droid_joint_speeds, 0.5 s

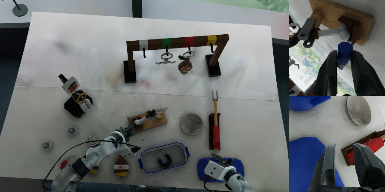R joints 24 -60 -19 -23 10 3 41, 242 -236 79, 65 41 -65, 76 -38 52, 24. L joints -45 62 -40 -17 45 -10 -45, 340 90 88, 61 -40 -68, -21 75 -63, 16. Camera 73 27 1132, 37 1 -93, 6 -100 1

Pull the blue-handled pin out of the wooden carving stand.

[-0.42, 0.01, 0.49, -0.14, -0.63, 0.00, -0.36, 0.71, -0.58, -0.10, -0.33, 0.89, 0.28, -0.89, 0.08, 1.00]
